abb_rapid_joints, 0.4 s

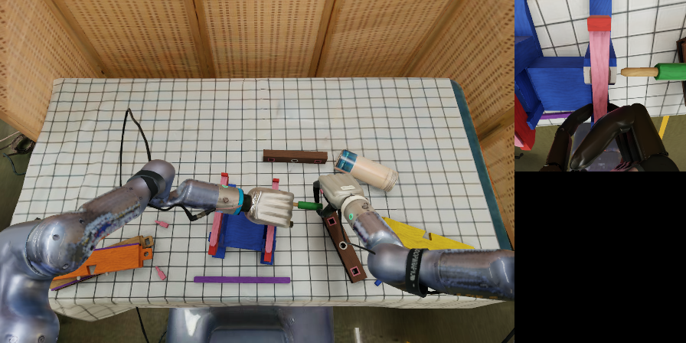R joints 69 -64 0 -108 -5 43 -33, 408 -176 114, -24 57 -78, 97 8 -24, 18, tips -20 101 105, -40 118 133, -40 85 90, -52 87 72, -66 87 59. L joints -88 -95 6 -46 130 55 -31, 372 -59 115, -25 4 -97, -12 -99 -1, 15, tips 14 98 105, 39 114 134, 33 85 81, 45 87 64, 61 89 53. Camera 204 -32 850, 37 1 -93, 1 -100 -1
T_ROB_R: MoveAbsJ [68.6,-64.3,-0.1,-107.9,-5.4,43.3,-33.3], vmax, fine, tool0;
T_ROB_R: g_MoveTo 17.7;
T_ROB_R: Set_thumb [-20.3,100.7,105.2];
T_ROB_R: Set_index [-40.0,118.4,133.4];
T_ROB_R: Set_middle [-40.3,85.2,89.6];
T_ROB_R: Set_ring [-51.6,86.5,72.3];
T_ROB_R: Set_little [-66.0,87.0,59.2];
T_ROB_L: MoveAbsJ [-87.9,-95.1,6.0,-46.1,130.2,55.1,-30.6], vmax, fine, tool0;
T_ROB_L: g_MoveTo 15.4;
T_ROB_L: Set_thumb [13.9,97.7,105.2];
T_ROB_L: Set_index [38.9,114.0,134.0];
T_ROB_L: Set_middle [33.1,85.0,81.5];
T_ROB_L: Set_ring [44.6,86.8,64.0];
T_ROB_L: Set_little [60.6,88.6,53.3];

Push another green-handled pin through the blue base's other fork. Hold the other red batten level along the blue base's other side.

T_ROB_R: MoveAbsJ [69.3,-65.6,0.2,-107.9,-3.6,44.8,-33.2], vmax, fine, tool0;
T_ROB_R: g_MoveTo 0.0;
T_ROB_R: Set_thumb [-20.5,100.6,105.6];
T_ROB_L: MoveAbsJ [-87.9,-95.5,6.1,-45.6,130.3,55.0,-30.7], vmax, fine, tool0;
T_ROB_L: g_MoveTo 0.0;
T_ROB_L: Set_thumb [14.0,97.6,105.4];
T_ROB_L: Set_index [38.8,113.2,133.6];
